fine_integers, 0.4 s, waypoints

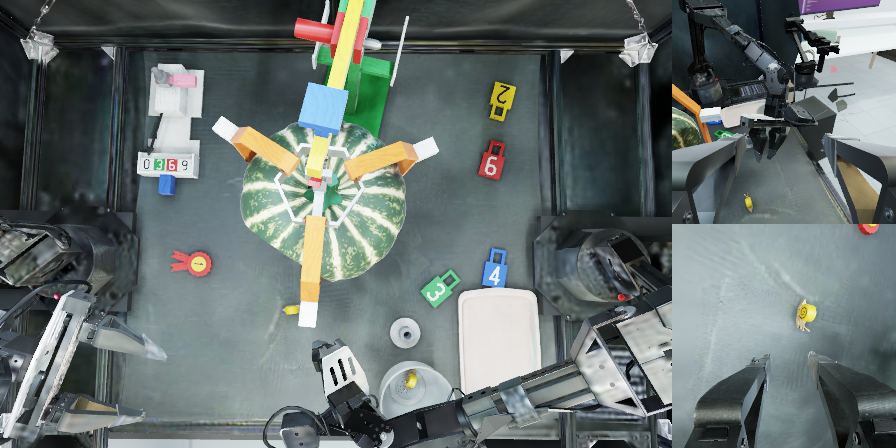R -153 23 100, 31 48 -82, 85 24 46, 29. L -137 211 343, -34 -90 -27, -94 35 -1, 62. Camera 0 -2 853, 9 0 -100, 1 -100 0
-15330,2345,9961,-16766,-24641,-9358,2895,-13748,21149,34276,10935,-15913,8409,6205

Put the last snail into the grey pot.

-10064,7044,5208,-19378,-20671,-10459,3016,-13753,21152,34274,10944,-15908,8416,6088
